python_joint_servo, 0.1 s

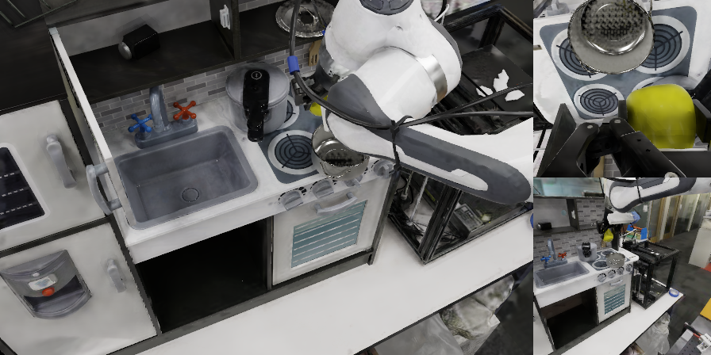R joints 13 0 0 -103 -11 125 26, 647 124 704, 41 -6 -91, 16 99 1, 59. Camera 58 501 1399, 55 -25 -80, -41 -91 0
arm.servo_j([0.234, -0.004, 0.000, -1.798, -0.188, 2.180, 0.446])
arm.gripper.move(0.059)

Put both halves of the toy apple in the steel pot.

arm.servo_j([0.199, -0.001, -0.041, -1.857, -0.082, 2.170, 0.308])
arm.gripper.move(0.019)
